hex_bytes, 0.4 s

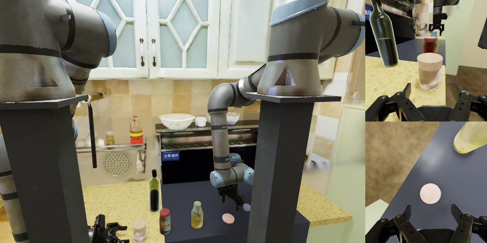R 279 725 894, 1 100 0, -70 0 71, 88. L -277 769 743, 87 31 38, 40 0 -92, 87. Camera 815, 0 23 97, 100 0 0

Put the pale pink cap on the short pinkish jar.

84581EB24800800800001800800800800800800017
